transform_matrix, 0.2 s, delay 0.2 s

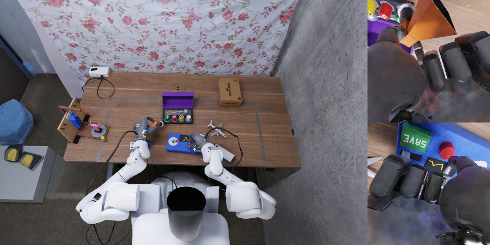R 390 -42 82, -8 30 -95, -95 27 17, 0, tips -48 -160 222, -51 -164 224, -21 -142 134, -1 -145 130, 17 -145 120. L 508 162 119, 34 -42 -84, 75 66 -2, 17, tips -73 154 214, -74 183 215, -35 150 115, -16 152 116, 7 158 113. Camera -142 16 1306, 49 -2 -87, 0 -100 2
right matrix: -0.305 -0.949 -0.081 0.390 -0.915 0.269 0.300 -0.042 -0.263 0.165 -0.951 0.082; gripper: 0.000; thumb: -0.048 -0.160 0.222; index: -0.051 -0.164 0.224; middle: -0.021 -0.142 0.134; ring: -0.001 -0.145 0.130; little: 0.017 -0.145 0.120
left matrix: -0.561 0.753 0.344 0.508 0.626 0.657 -0.420 0.162 -0.542 -0.021 -0.840 0.119; gripper: 0.017; thumb: -0.073 0.154 0.214; index: -0.074 0.183 0.215; middle: -0.035 0.150 0.115; ring: -0.016 0.152 0.116; little: 0.007 0.158 0.113

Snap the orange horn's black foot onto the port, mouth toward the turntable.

right matrix: -0.305 -0.949 -0.081 0.390 -0.915 0.269 0.300 -0.042 -0.263 0.166 -0.950 0.082; index: -0.050 -0.164 0.224; little: 0.017 -0.146 0.120
left matrix: -0.386 0.904 0.185 0.486 0.829 0.428 -0.361 0.132 -0.406 0.014 -0.914 0.137; gripper: 0.000; thumb: -0.073 0.153 0.214
